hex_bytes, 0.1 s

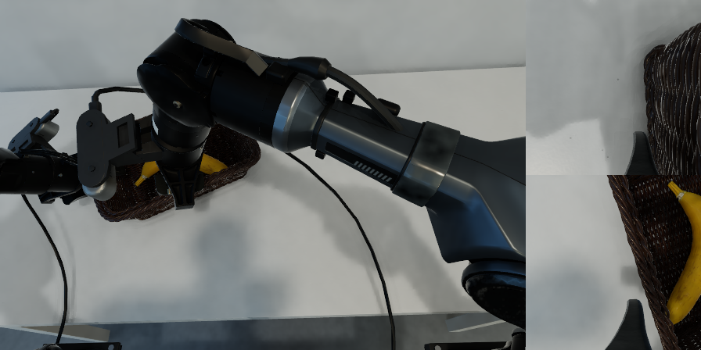R -138 366 238, -34 92 22, -17 -29 94, 52. L -313 504 306, 29 86 41, 82 -44 36, 55. Camera 569, -4 86 52, 100 4 0

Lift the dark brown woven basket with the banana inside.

8008008008008008007B07FB7FE800800800800D97
